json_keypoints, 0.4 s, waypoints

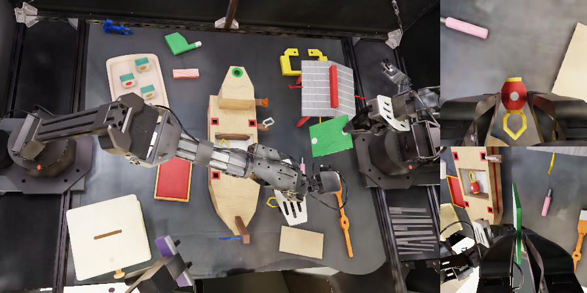R 4 -230 223, 5 53 -85, -1 -85 -53, 5. L -131 -119 59, -1 -32 -95, -99 -16 7, 27. Camera -255 197 861, 31 -18 -93, -4 -98 18
{"right": {"points": [-2.4, -293.3, 325.1, 3.8, -219.3, 230.0, 3.7, -240.3, 216.9]}, "left": {"points": [-129.0, -80.3, 172.3, -153.8, -122.5, 60.2, -107.3, -115.1, 57.1]}}

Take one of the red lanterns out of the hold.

{"right": {"points": [-2.6, -293.4, 324.9, 3.6, -221.5, 228.5, 3.5, -238.5, 217.9]}, "left": {"points": [-139.7, -85.7, 170.7, -155.9, -129.6, 59.8, -136.0, -128.6, 58.3]}}
